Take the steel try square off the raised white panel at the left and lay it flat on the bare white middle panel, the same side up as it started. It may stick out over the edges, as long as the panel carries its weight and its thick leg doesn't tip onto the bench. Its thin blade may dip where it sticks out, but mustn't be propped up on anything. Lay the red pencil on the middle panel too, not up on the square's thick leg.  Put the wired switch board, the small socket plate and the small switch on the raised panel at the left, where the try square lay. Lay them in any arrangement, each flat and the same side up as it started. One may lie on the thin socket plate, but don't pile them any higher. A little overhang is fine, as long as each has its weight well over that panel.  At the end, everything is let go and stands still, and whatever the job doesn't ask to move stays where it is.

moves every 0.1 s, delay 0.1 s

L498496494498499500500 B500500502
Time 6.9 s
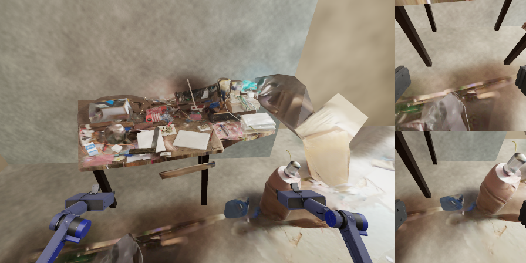C535 R606679386499559581600498503082e613650241 L395681385500560580600499501082e391649240 E500536

R499502498 L494491489496498499500
R499502498 L490481475491496498500
R499502499 L485473463487494498500
L483467455485492498500
L482464451483492498500
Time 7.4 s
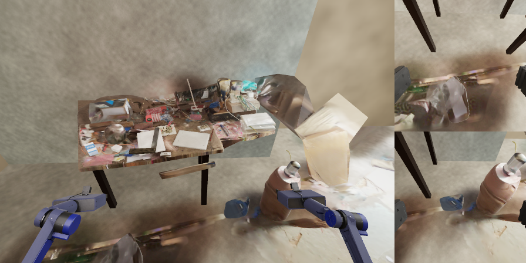C535 R606679387499559581600498503082e613650241 L390670369495574567600499509082e390649241 E500536

L481462450483492498500
L481462451484492498500
L484465454485493498500
L485467458486493498500
L489477471490495498500
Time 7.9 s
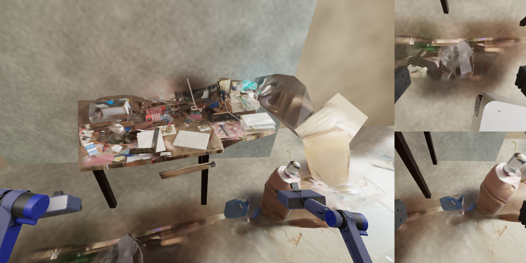C535 R606679387499559581600498503082e613650241 L381653343490591541597501523082e388648250 E500536

L493485484494497499500
L497493493497498499500
L499497499
hold
hold
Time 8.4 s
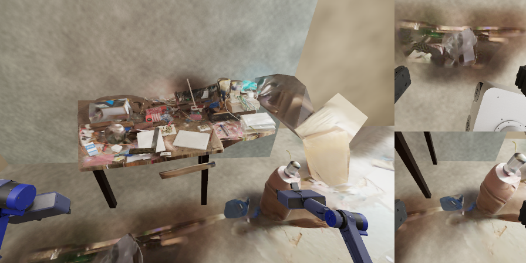C535 R606679387499559581600498503082e613650242 L379649339489593536597501526082e387646256 E500536

hold
B505499498
B509497496
B514495494
B517493493
B518492493
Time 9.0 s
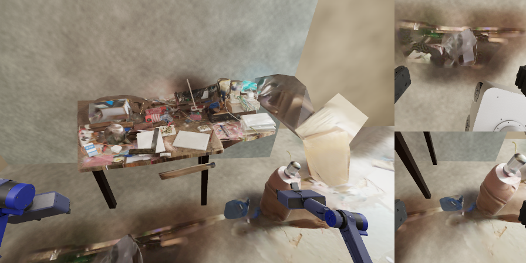C535 R602685388498559581600498503082e610656243 L376655340489593536596501527082e385652256 E500536

B519492492
B519492491
B519492491
B518492492
B518492492
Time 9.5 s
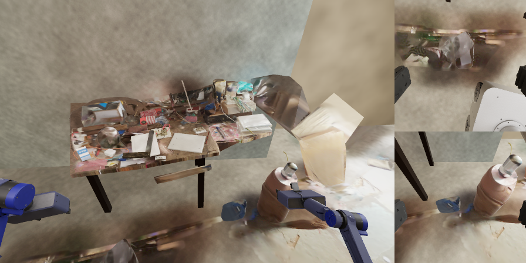C536 R605684390499559581600498503082e612654244 L378653343489593536596501526082e386651259 E500536

B518492491
B518492491
B519492491
B519492491
B519492492
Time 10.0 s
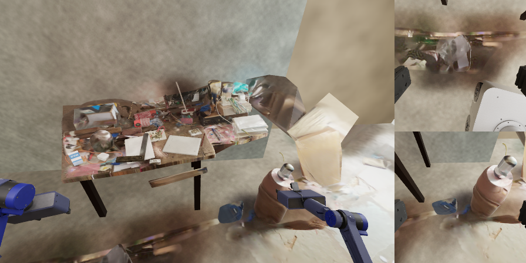C535 R608682390498559581600498504082e616653245 L382652342489593536596501527082e390649258 E500536

B519492492
B518492492
B518492491
B518492491
B518492491
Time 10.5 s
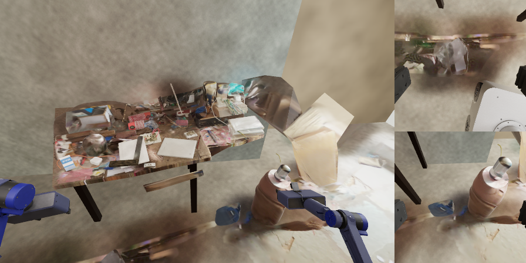C536 R603685388498559581600498503082e610655243 L376654340489593536596501527082e385652256 E500536

B519492491
B519492491
B519492492
B519492492
B518492491
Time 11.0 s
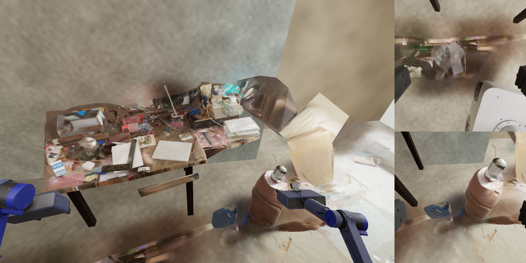C535 R609682386498559581600498503082e616653241 L382652339489593536596501527082e391650255 E500536

B518492491
B518492491
B519492491
B519492492
B519492492
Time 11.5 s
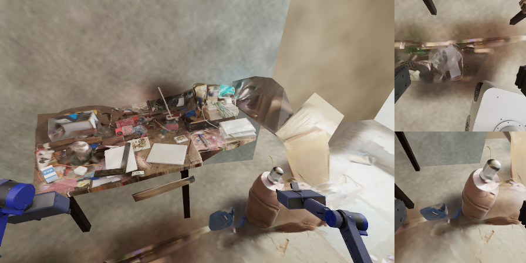C536 R603682387499559581600498503082e610653242 L376652340489593536596501526082e384649257 E500536

B519492492
B519492492
B518492491
B518492491
B518492491
